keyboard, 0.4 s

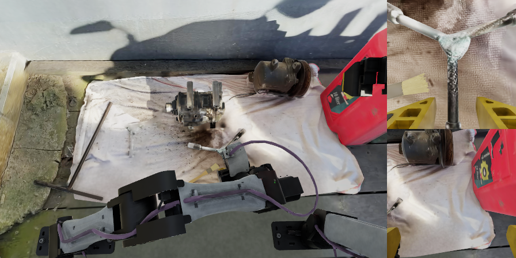R 358 395 269, 1 88 47, 100 0 -2, 94. L 108 698 174, -20 79 58, 95 1 32, 36. Camera 710, 0 92 40, 100 0 0

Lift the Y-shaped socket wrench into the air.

L> s1 x1
